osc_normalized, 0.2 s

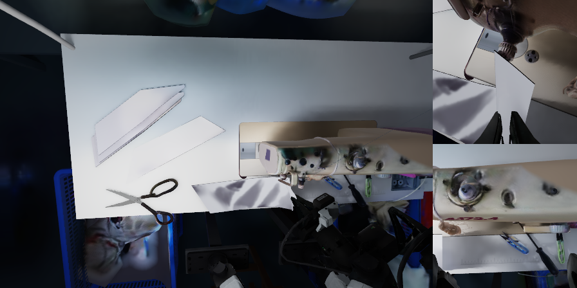R 270 -206 328, 49 -2 -87, -3 -100 1, 98. L 237 -48 142, 55 36 -75, 38 -91 -16, 9. Camera 460 229 695, -11 -11 -99, -2 -99 11

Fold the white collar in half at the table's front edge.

[0.000, 0.000, 0.000, 0.000, 0.000, 0.000, -1.00, 0.000, 0.002, 0.003, 0.000, 0.000, 0.000, 1.00]
